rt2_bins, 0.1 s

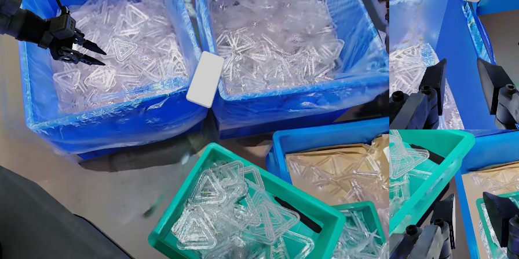R 293 -501 550, 62 47 -63, 61 -79 0, 28. L 401 252 540, 45 -57 -69, -81 -58 -5, 29. Camera 159 -218 1208, 31 23 -92, 59 -80 0

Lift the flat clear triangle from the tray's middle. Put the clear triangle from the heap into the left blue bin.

0 128 133 129 128 128 130 187 127 116 128 130 129 119 182
